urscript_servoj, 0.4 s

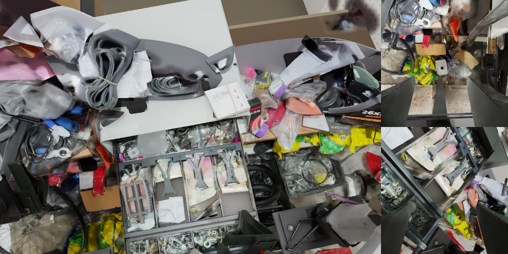R joints 118 94 71 -89 58 67, 14 -71 1313, 84 23 -50, 53 -54 65, 86. L joints 6 33 50 -59 7 3, 174 310 1345, 74 -5 -67, -2 -100 5, 68. Camera 1 -9 1916, 37 -4 -93, -19 -98 -4
servoj([2.0677, 1.6463, 1.2446, -1.5516, 1.0065, 1.1657]) # right
rq_move(2) # right
servoj([0.1106, 0.5836, 0.8711, -1.0324, 0.1307, 0.0571]) # left
rq_move(55) # left

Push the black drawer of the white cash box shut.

servoj([2.2196, 1.8297, 1.3761, -1.6141, 0.9821, 1.1829]) # right
rq_move(0) # right
rq_move(54) # left
